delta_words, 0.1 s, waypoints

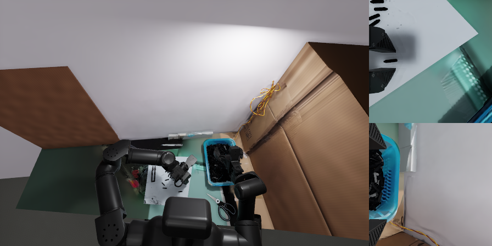R 272 1080 394, -7 60 80, 99 -1 10, 108. L 9 1197 216, -1 100 0, 72 1 -70, 27. Camera 1225, 2 89 46, 100 -2 0

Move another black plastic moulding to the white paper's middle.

L right 1 down 10 near 1 ccw 1 open 1
